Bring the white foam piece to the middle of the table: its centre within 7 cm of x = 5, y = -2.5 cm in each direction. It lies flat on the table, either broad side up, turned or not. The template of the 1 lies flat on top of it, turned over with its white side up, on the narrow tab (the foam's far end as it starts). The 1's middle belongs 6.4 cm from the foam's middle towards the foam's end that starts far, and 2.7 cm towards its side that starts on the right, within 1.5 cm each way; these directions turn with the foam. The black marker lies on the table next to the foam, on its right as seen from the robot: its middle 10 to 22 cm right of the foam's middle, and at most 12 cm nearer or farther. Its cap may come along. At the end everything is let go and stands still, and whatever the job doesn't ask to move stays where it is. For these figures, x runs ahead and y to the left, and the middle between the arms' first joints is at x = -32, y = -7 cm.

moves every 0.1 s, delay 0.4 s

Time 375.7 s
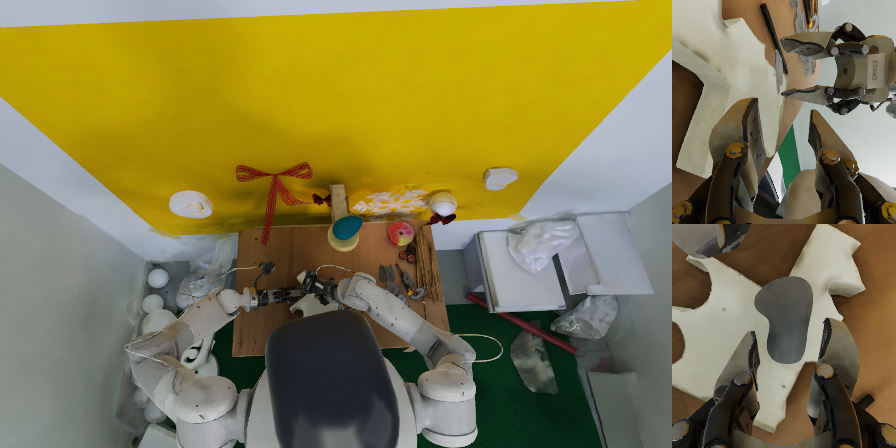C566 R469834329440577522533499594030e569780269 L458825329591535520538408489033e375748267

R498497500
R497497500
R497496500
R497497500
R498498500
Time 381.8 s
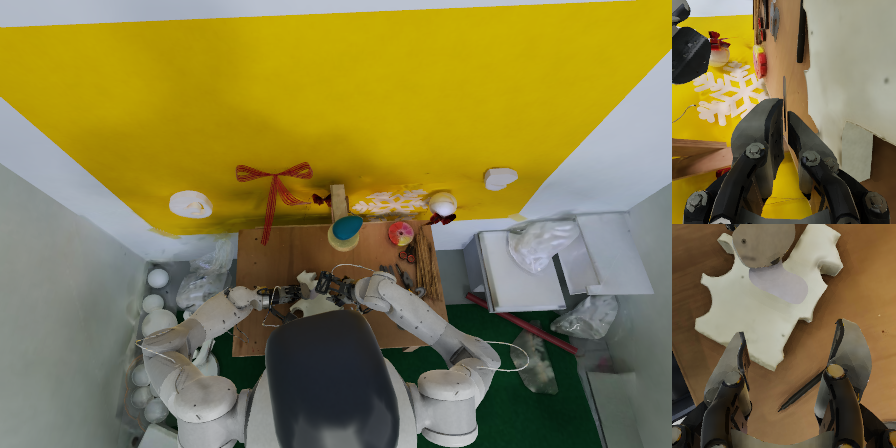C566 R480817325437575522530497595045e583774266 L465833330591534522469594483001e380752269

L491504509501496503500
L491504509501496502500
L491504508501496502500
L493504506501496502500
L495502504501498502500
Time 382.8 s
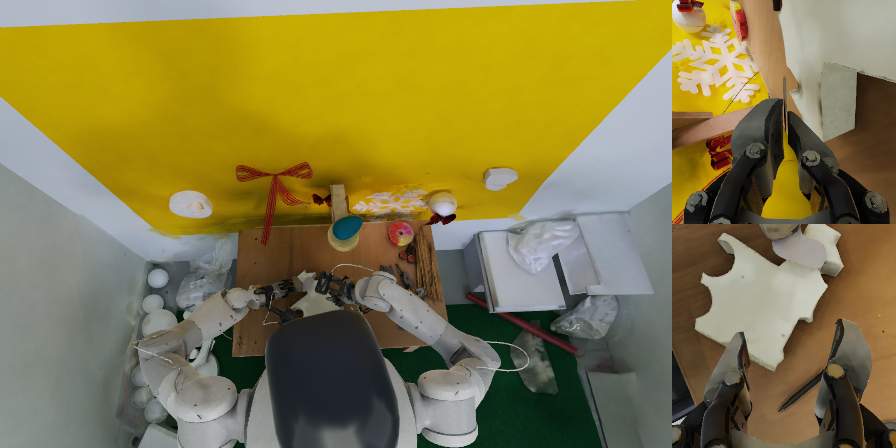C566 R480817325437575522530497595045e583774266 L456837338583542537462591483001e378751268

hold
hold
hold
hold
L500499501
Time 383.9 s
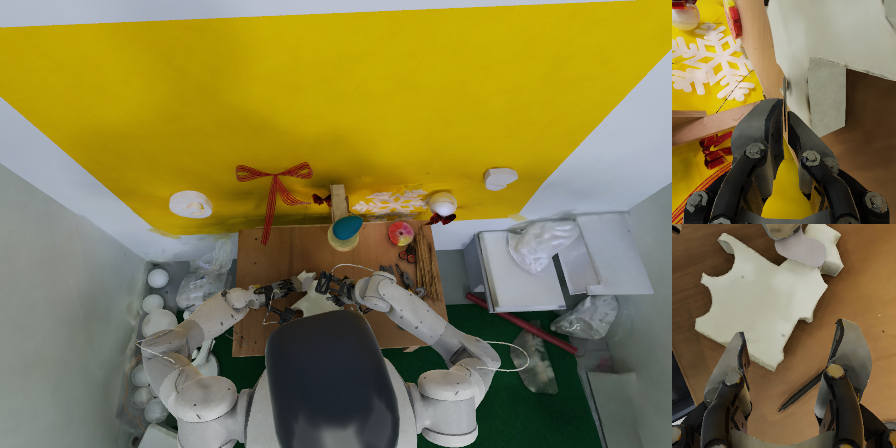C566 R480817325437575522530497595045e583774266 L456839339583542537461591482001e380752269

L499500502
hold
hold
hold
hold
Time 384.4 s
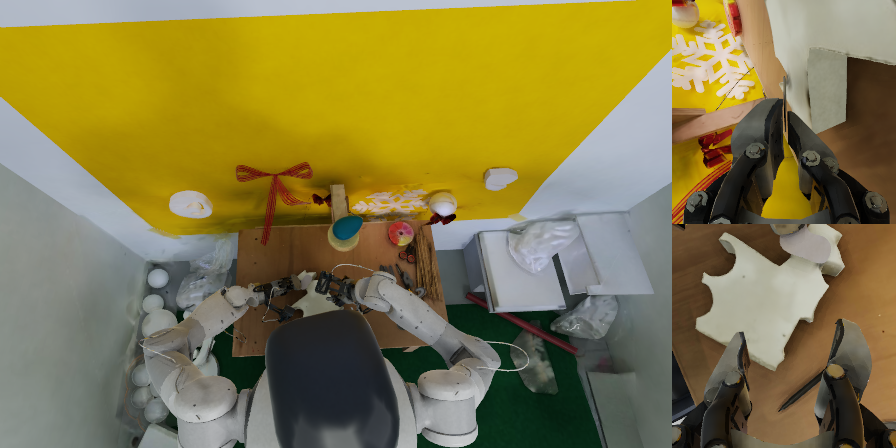C566 R480817325437575522530497595045e583774266 L455839341583542537462591483001e381752270

hold
L499499501501499500540
L499499501501499500540
L500500499500500500540
L501500499500500500540
L501500500500500500528
L500500500500500500514
hold
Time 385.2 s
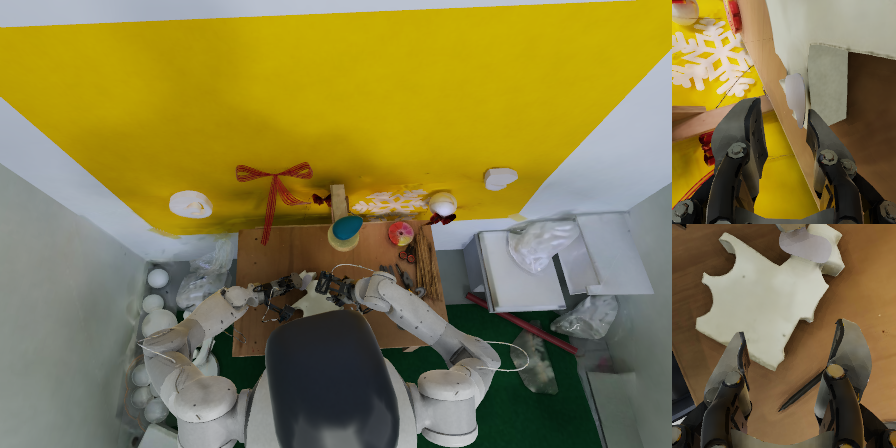C566 R480817325437575522530497595045e583774266 L454839341582542538462591483036e380752269

hold
hold
hold
L495500498
L491500497
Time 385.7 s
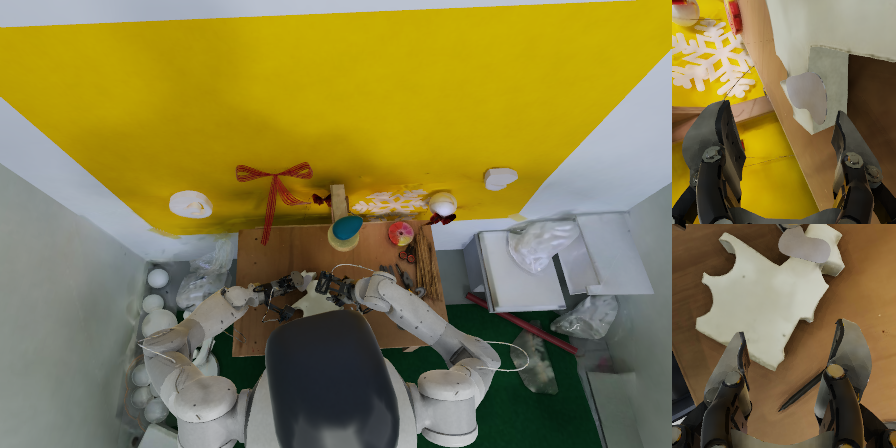C566 R480817325437575522530497595045e583774266 L455839341583542538462591483070e380752269

L482498493
L476495490
L474492489
L479490491
L485490493
L488491495
L491493495
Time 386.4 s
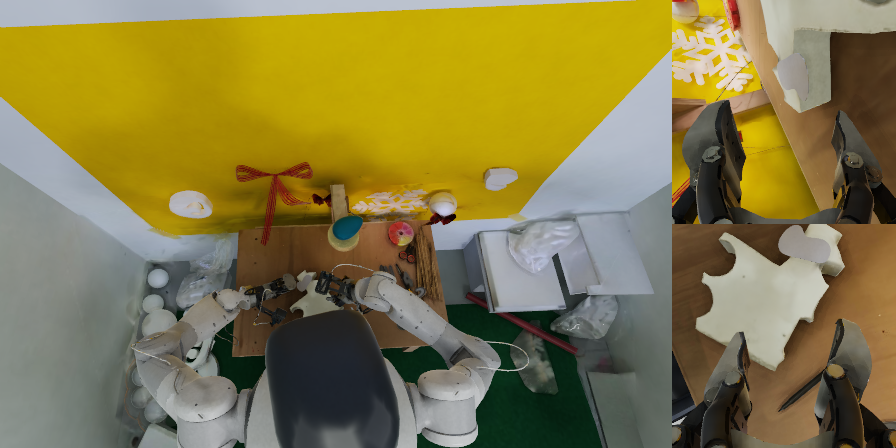C566 R480817325437575522530497595045e583774266 L447838338582542538461591483070e376750267

L495495497
L492494496
L488490494
L490493496
L498497499
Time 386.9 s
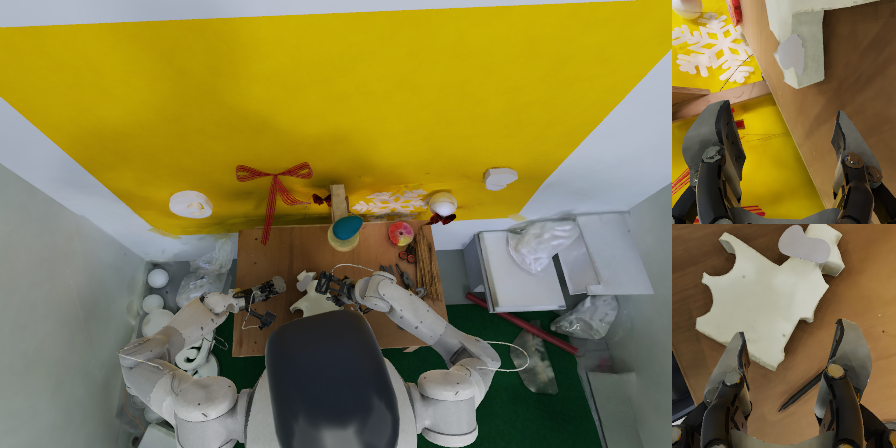C566 R480817325437575522530497595045e583774266 L439834335582542538461591483070e371745263

L502499500
hold
hold
hold
hold
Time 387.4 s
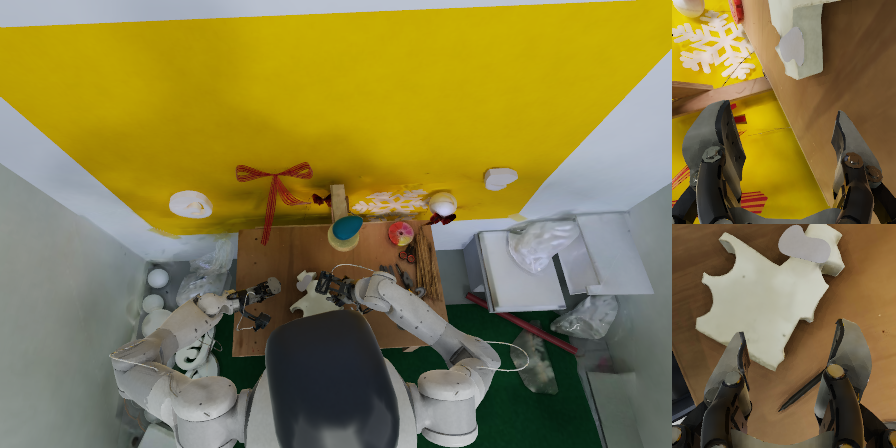C566 R480817325437575522530497595045e583774266 L436832333582542538461591483070e369743261

hold
hold
hold
hold
hold
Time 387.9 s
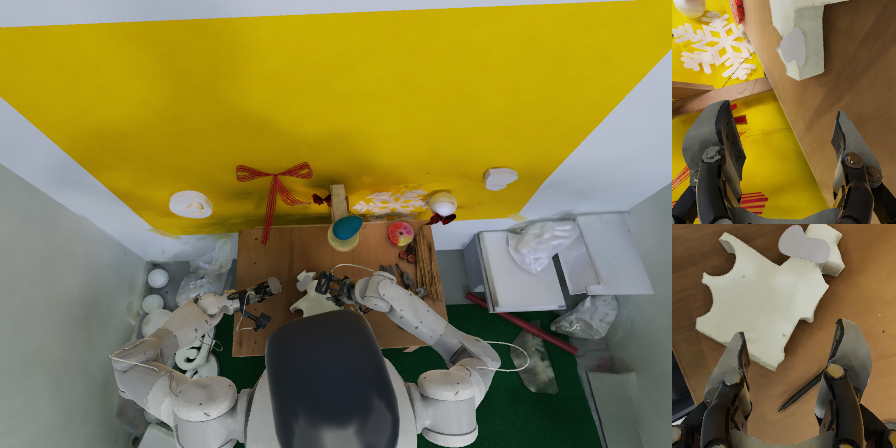C566 R480817325437575522530497595045e583774266 L436832333582542538461591483070e369743261

hold
hold
hold
hold
hold
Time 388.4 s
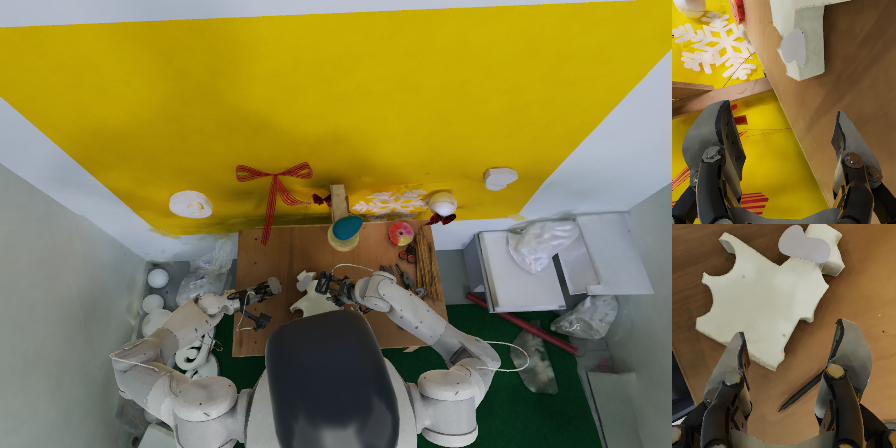C566 R480817325437575522530497595045e583774266 L436832333582542538462591483070e369743261

done
